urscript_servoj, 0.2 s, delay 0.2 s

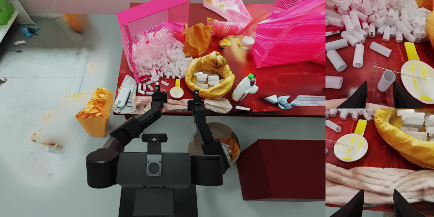R joints -17 22 18 -104 -20 -18 63, 501 -224 126, 76 6 -65, 8 -100 0, 38. L joints 39 -2 -57 70 45 47 -19, 599 -13 85, 89 -13 -44, -6 -98 17, 33. Camera -144 -30 1198, 48 0 -88, 2 -100 0
servoj([-0.2960, 0.3861, 0.3193, -1.8076, -0.3538, -0.3080, 1.1067]) # right
rq_move(159) # right
servoj([0.6785, -0.0392, -0.9941, 1.2231, 0.7826, 0.8118, -0.3354]) # left
rq_move(172) # left

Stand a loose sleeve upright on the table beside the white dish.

rq_move(158) # right
servoj([0.6867, -0.0106, -0.7588, 1.2753, 0.9453, 0.9978, -0.4767]) # left
rq_move(173) # left
